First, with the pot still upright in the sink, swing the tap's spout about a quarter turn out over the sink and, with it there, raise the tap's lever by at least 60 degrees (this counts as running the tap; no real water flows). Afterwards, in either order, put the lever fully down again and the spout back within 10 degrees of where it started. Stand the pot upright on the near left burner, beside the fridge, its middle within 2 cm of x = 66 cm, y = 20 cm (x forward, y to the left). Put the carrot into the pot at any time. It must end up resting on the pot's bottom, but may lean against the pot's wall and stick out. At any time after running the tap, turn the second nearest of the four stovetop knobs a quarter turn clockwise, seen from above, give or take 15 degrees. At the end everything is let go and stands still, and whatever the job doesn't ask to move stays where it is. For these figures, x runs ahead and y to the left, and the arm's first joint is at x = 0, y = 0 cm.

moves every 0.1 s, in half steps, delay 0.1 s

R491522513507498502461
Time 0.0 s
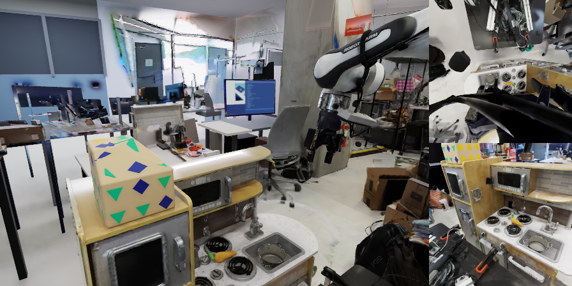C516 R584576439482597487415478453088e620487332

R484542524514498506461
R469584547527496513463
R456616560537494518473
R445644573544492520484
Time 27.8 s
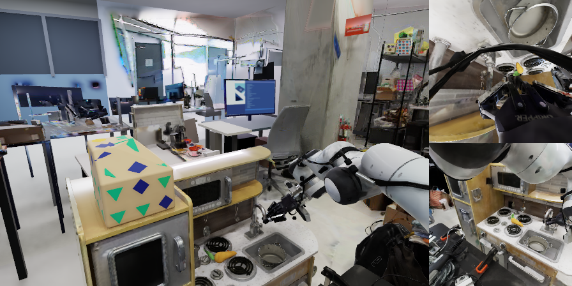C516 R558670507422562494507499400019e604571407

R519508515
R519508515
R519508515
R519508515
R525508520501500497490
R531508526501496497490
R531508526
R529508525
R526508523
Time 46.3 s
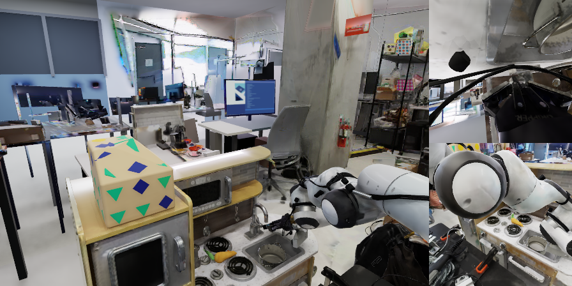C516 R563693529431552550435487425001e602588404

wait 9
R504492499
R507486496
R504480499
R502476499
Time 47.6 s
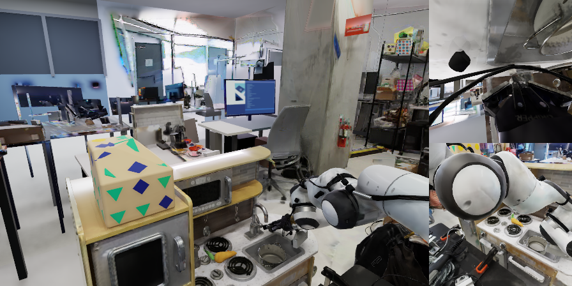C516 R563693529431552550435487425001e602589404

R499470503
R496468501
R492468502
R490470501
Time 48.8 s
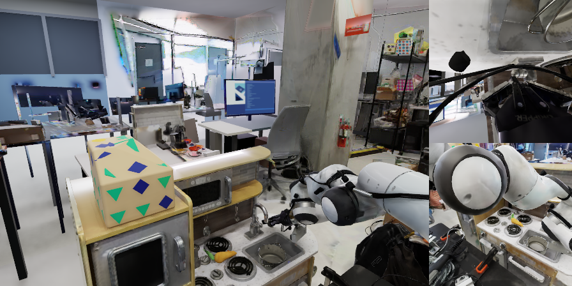C516 R562688532431551551435487425001e602586405

R495504491494498495500
R497504490496498495500
R500504492
R500504492
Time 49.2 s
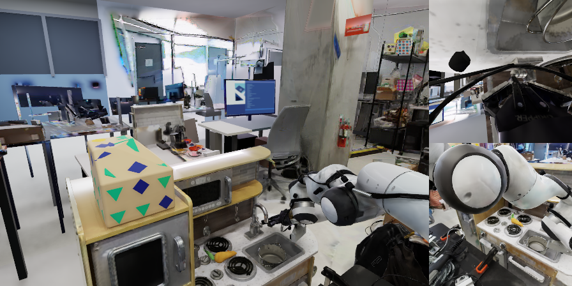C516 R561688532431552551435487425001e601586404

R500504492
R500504492
R500504492
R500504494
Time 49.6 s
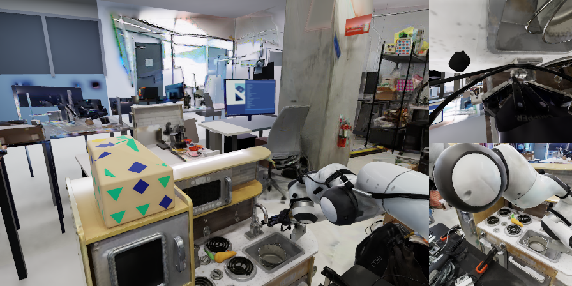C516 R561688531432553550435487425001e601586405

R499502496
hold
hold
R499496503
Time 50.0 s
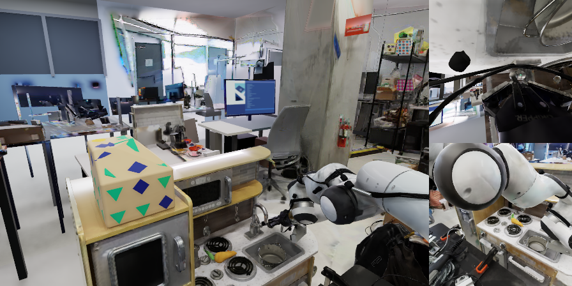C516 R562689530432554550435487425001e601585405

R499494503
R499494503
R499494503
R499496503
R501496502
R501500502
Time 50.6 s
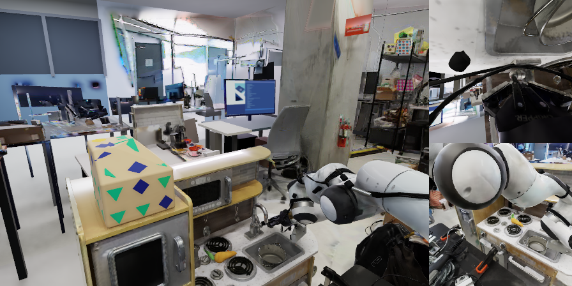C516 R561689531432554550435487425001e601585405

hold
R500504500
R500504500
R502506499
R502508499
R503512497
R503514497
R505516494
R505518494
R506518494
R505518496
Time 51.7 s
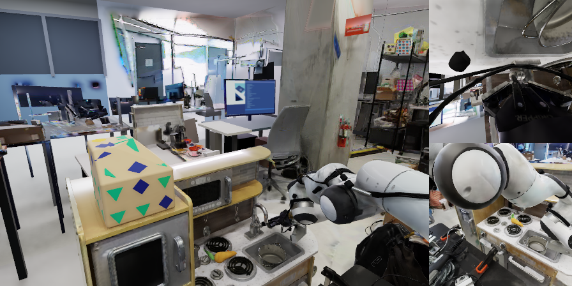C516 R562689530432554549435487425001e601585405

R505518496
R505518496
R506520498
R506520498
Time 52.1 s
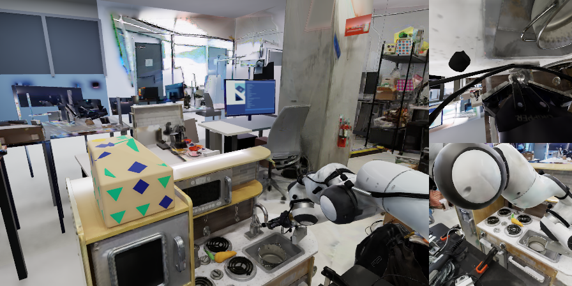C516 R562690529432555549435486425001e601585405

R506520500
R506520500
R506518500
R506518500
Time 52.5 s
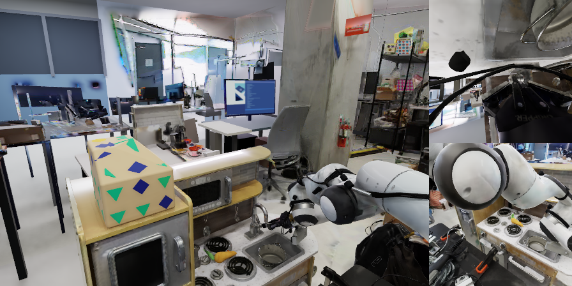C516 R562691529432555549435486425001e601585405

R504518501
R504516501
R505516503
R504512505
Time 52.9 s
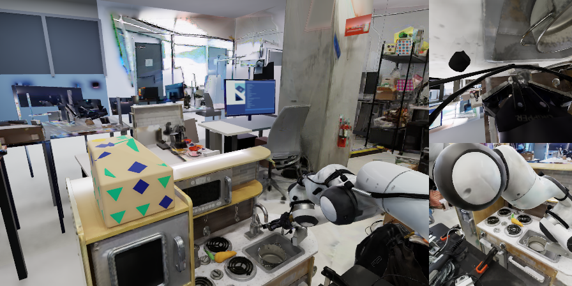C516 R562692528432555549435487425001e601586404

R503504510504502505500
R502496512504502505500
R502492512
R500492508
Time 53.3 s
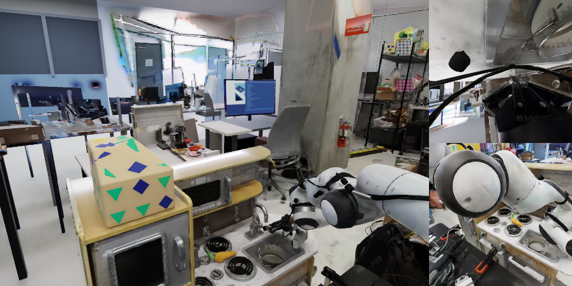C516 R563694528432554549435487425001e602588404

R499496504
hold
R497500497
R497500497
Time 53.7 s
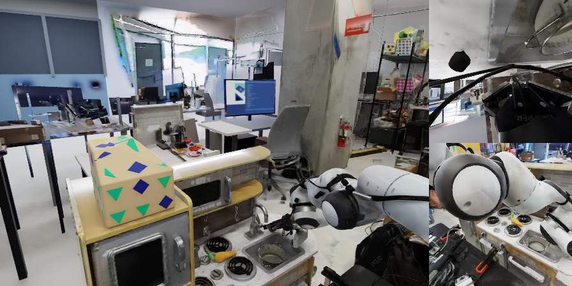C516 R563693529431553550435487425001e602589404

R497500497
R497500497
R497500497
R497500497
R497500497
R497500497
R501490496
R506478492
R501464497499498498534
R499450504501496496534
R492438515500492494531
R485432519501490489522
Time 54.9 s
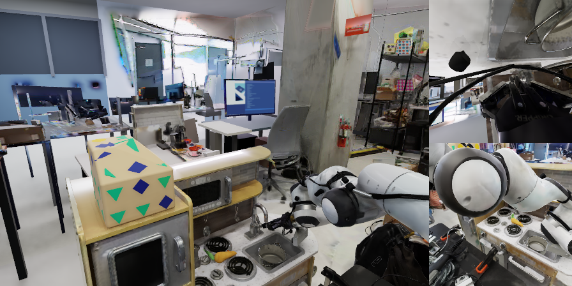C516 R563690530431552550436487425017e602587404

R485442519498490488513
R487450519496492487500
R487474519494498487500
R487494519492502488500
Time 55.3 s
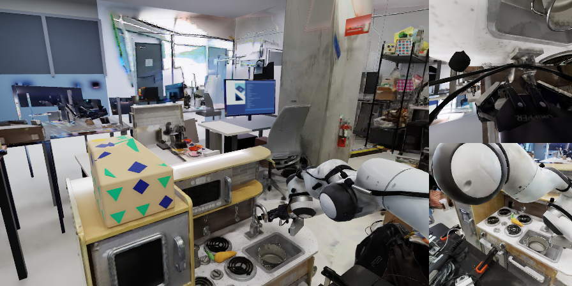C516 R558681534430552549439491422035e600583405

R488512516493510490500
R491524518493514490500
R493532517495518489500
R493532519495520491500
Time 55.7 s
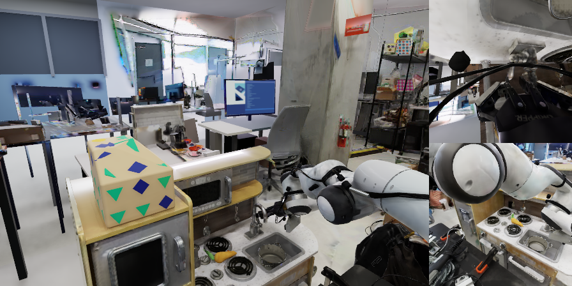C516 R554680536433554550435490424035e598585404

R498524515498516492500
R504516513498512494500
R508508512498508494500
R509504510499506496500
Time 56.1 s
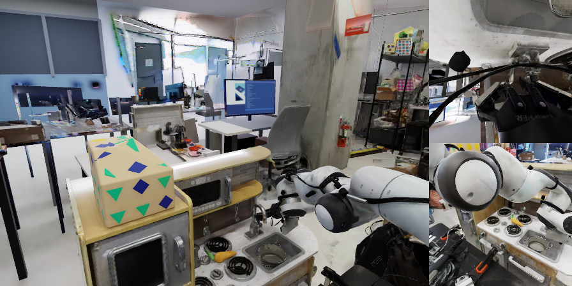C516 R553683537436556553431491428035e597589403

R507502510499504496465
R507502508499504496465
R508504506499504496469
R500504500499502496479
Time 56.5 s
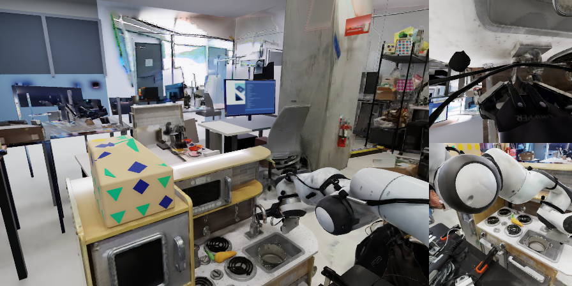C516 R554683538438556554430491429021e597590402

R500504500499500496480
R500504500499500498480
hold
hold
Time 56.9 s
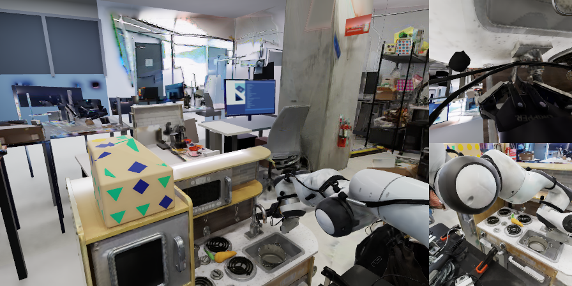C516 R554683538439557554429491430021e597591402

hold
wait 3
R503498491503488501490
R506494486505476503490
R510490478506468506490
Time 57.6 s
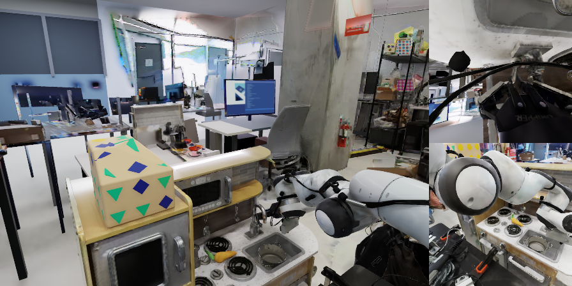C516 R554683538438557554430491429021e597591402

R513488473507464508490
R514488471505468511490
R514492471505472509490
R512494471502478506490
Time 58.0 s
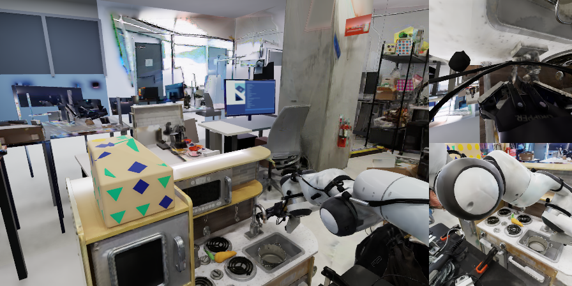C516 R556681537430553547440492421020e601591403

R512498471502482506490
R513500469502484506490
R515500466502486506490
R511502469499488504490
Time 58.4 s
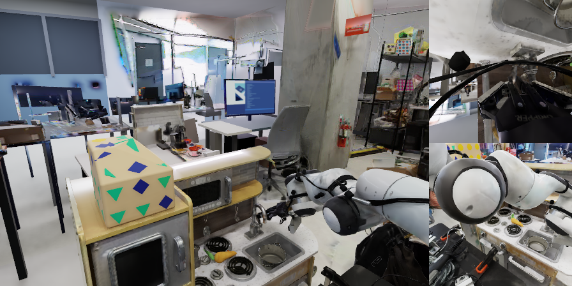C516 R557680535426551544445492417019e603591403

R510502472497492503490
R506504473497494503490e506458513
R507504475497496503490
R505504475
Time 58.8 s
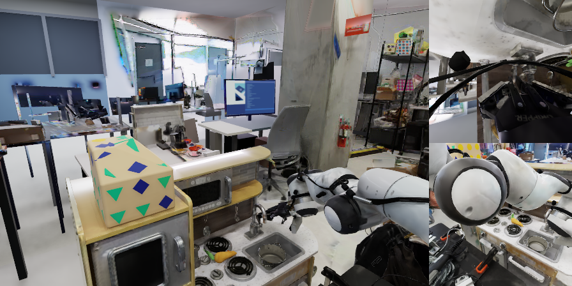C516 R558680535424550542448493415017e604591404

R503506476
R504506478
R502506479494498502490
R502510479492500502487
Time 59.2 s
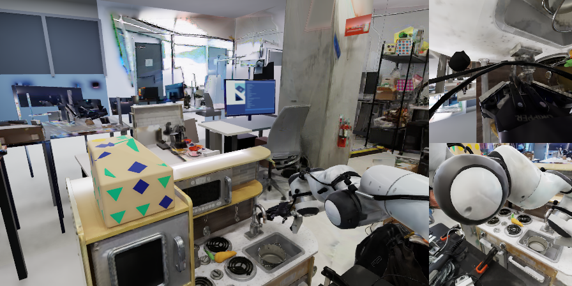C516 R557679534424549542449494414010e605589404

R511520480492502500493
R516526485493502498500
R515526489
R511516495
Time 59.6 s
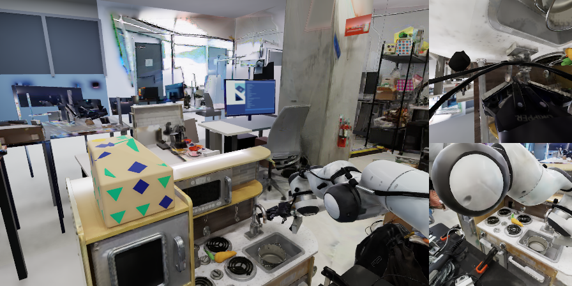C516 R557679532423549541449491414000e604585405

R509506501
R506500506
R504496507
R502496508
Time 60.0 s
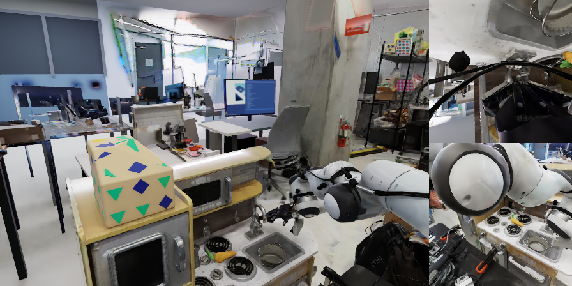C516 R558681531424551540449491415000e604585405

R500496506
R497498505
R497498505
R497500503
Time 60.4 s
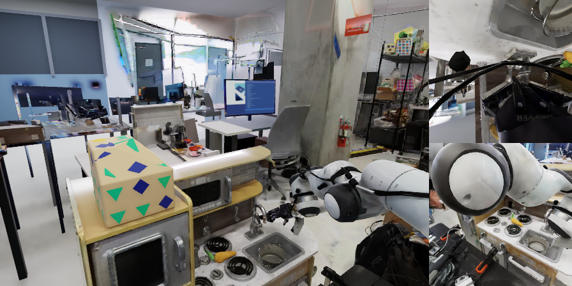C516 R559681531424551540449491414000e604585405

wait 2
R498504501
R498504501
R498504501
R498504501
hold
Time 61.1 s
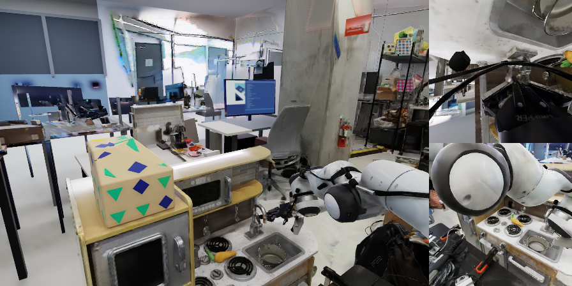C516 R558680531424550540449492414000e604585405

hold
hold
hold
hold
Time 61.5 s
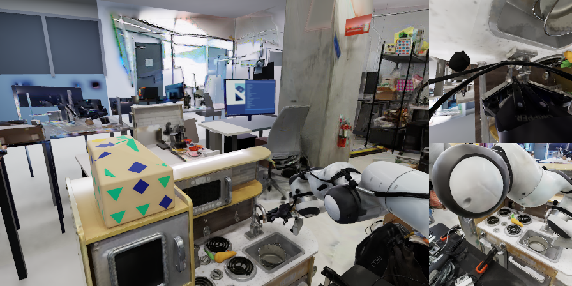C516 R558681531424550540449491414000e604586405

hold
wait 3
R514500510501510497500
R525500520505520494500
R526500530506530492500
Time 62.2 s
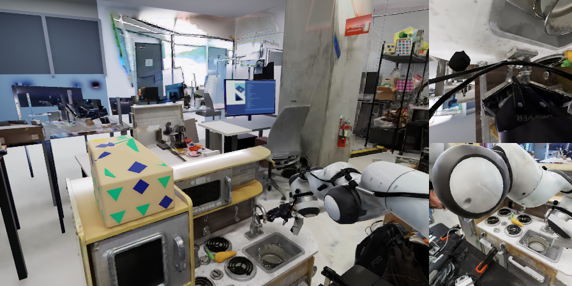C516 R559681532424550542447491415000e604586405

R520500531507534489500
R504498528507536487500
R493496525506538486500
R484498522504530486500
